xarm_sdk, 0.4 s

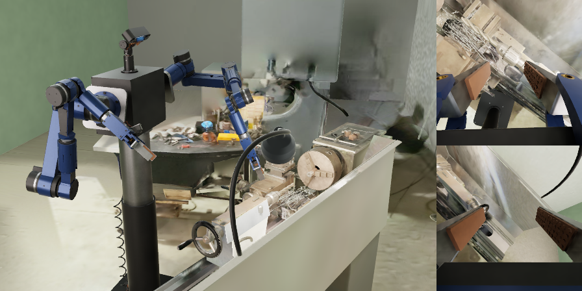R 316 -500 248, 78 2 -62, 32 -87 38, 75. L 533 19 10, 41 8 -91, 30 -95 6, 52. Camera 938 -1614 750, -32 88 -34, 94 34 0
right.set_servo_cartesian([316.4, -500.2, 248.3, 148.9, -43.1, 43.0])
right.set_gripper_position(846)
left.set_servo_cartesian([532.6, 18.5, 9.7, 176.5, -24.4, 18.7])
left.set_gripper_position(588)

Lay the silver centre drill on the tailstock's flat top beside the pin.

left.set_servo_cartesian([534.3, 96.9, -17.6, 177.8, -24.1, 46.5])
left.set_gripper_position(632)
